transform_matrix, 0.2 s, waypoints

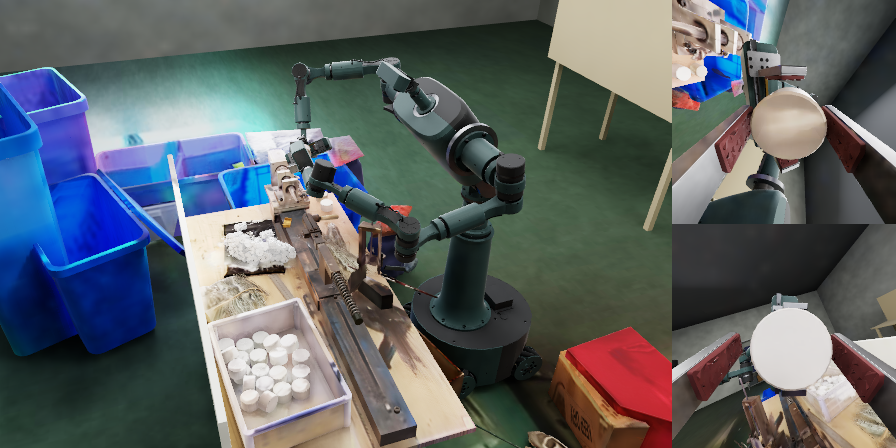R 436 -95 386, 38 81 45, 90 -21 -38, 67. L 446 -81 386, -17 -98 -10, 36 -16 92, 50. Camera 928 1533 1268, -29 -77 -56, -94 35 0
right matrix: 0.216 0.899 0.380 0.436 -0.547 -0.211 0.810 -0.095 0.809 -0.383 0.447 0.386; gripper: 0.067
left matrix: 0.916 0.362 -0.175 0.446 -0.125 -0.156 -0.980 -0.081 -0.382 0.919 -0.098 0.386; gripper: 0.050

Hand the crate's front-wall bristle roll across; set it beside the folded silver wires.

right matrix: 0.215 0.897 0.387 0.437 -0.539 -0.221 0.813 -0.091 0.814 -0.384 0.436 0.388; gripper: 0.065
left matrix: 0.916 0.361 -0.175 0.446 -0.126 -0.157 -0.980 -0.081 -0.381 0.919 -0.098 0.386; gripper: 0.038
